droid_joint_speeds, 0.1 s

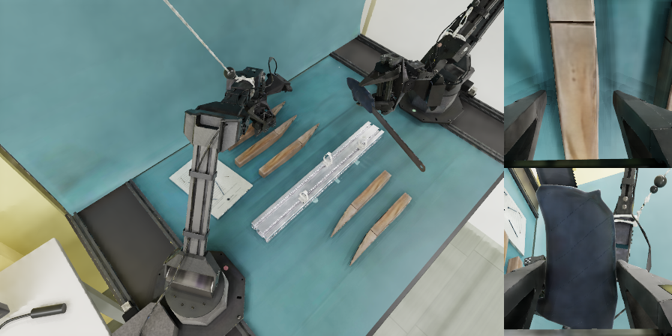R joints -5 -19 71 12 -53 -80, 70 -124 213, 26 97 1, 28 -8 96, 48. L joints 35 40 -17 0 68 35, 296 50 17, 0 2 -100, -100 0 0, 46. Camera -211 496 792, 42 -37 -83, -66 -75 0

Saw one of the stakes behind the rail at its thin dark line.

[0.01, 0.00, -0.01, 0.01, 0.01, -0.01, 0.95, 0.00, 0.00, 0.00, 0.00, 0.00, 0.00, 0.29]
